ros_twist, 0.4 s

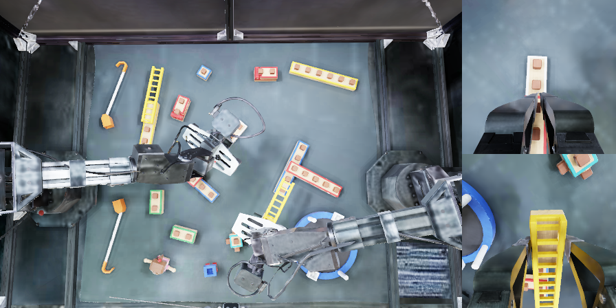R -96 -82 103, 1 -2 -100, 46 89 -1, 30. L 127 11 71, 41 -38 -83, -63 -78 4, 0. Camera 0 -7 853, 11 1 -99, 0 -100 -1

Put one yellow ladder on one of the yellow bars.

right_twist: {linear: {x: 0.144, y: -0.024, z: 0.022}, angular: {x: 0.00, y: 0.00, z: -0.39}}
right_gripper: {position: 0.000}
left_twist: {linear: {x: 0.000, y: 0.000, z: 0.000}, angular: {x: 0.00, y: 0.00, z: 0.00}}
left_gripper: {position: 0.000}
